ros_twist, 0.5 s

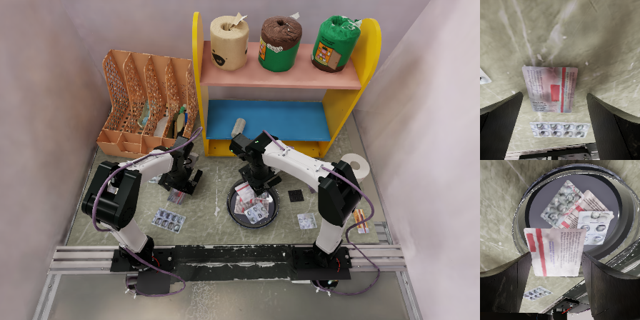R 228 -66 99, 9 -15 -98, -86 -52 0, 65. L 251 207 16, 14 -4 -99, -35 -94 -1, 85. Camera -175 24 944, 52 -5 -85, -2 -100 4

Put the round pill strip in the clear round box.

right_twist: {linear: {x: -0.003, y: 0.000, z: -0.107}, angular: {x: 0.00, y: 0.01, z: 0.00}}
right_gripper: {position: 0.054}
left_twist: {linear: {x: 0.000, y: 0.000, z: 0.000}, angular: {x: 0.00, y: 0.00, z: 0.00}}
left_gripper: {position: 0.048}
